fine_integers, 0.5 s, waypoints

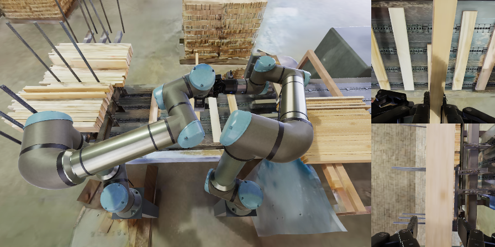R 473 -103 429, 3 100 0, 0 0 -100, 56. L 408 -86 430, 50 -1 -87, 3 100 0, 13. Camera -119 -33 1041, 53 1 -85, -2 -100 -2
47276,-10348,42926,-15704,234,-271,5628,40835,-8585,43042,391,26173,-62,1349

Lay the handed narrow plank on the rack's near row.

47522,-23964,42844,-15625,2087,-2086,5589,39845,-3565,43309,-2608,26083,776,15
